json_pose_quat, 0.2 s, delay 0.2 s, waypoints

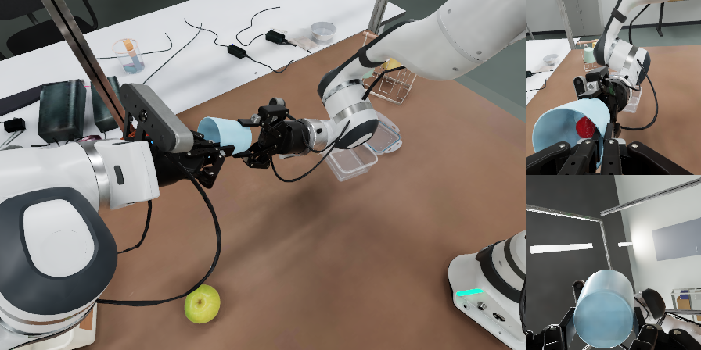R 493 -172 354, 7 87 49, -18 50 -85, 62. L 465 -128 381, 10 -86 -50, -99 -9 -5, 6. Camera 168 -5 773, 46 -31 -83, -57 -82 -1
{"right": {"position": [0.493, -0.172, 0.354], "rotation": [0.861, -0.498, 0.077, 0.062], "gripper": 0.062}, "left": {"position": [0.465, -0.128, 0.381], "rotation": [0.321, 0.630, -0.594, 0.383], "gripper": 0.006}}

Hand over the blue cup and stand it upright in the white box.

{"right": {"position": [0.490, -0.171, 0.356], "rotation": [0.859, -0.502, 0.077, 0.063], "gripper": 0.028}, "left": {"position": [0.463, -0.133, 0.380], "rotation": [0.322, 0.627, -0.596, 0.386], "gripper": 0.000}}
